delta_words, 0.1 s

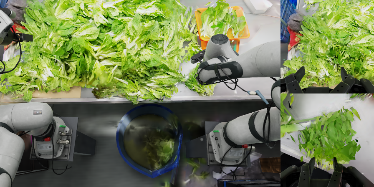R 366 1117 431, 10 98 -16, 87 -1 50, 51. L -523 814 515, 3 89 45, 100 -1 -5, 89. Camera 1193, 0 95 31, 100 0 0

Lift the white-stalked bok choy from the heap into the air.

R left 1 down 34 away 2 tipnear 1 cw 1 close 1
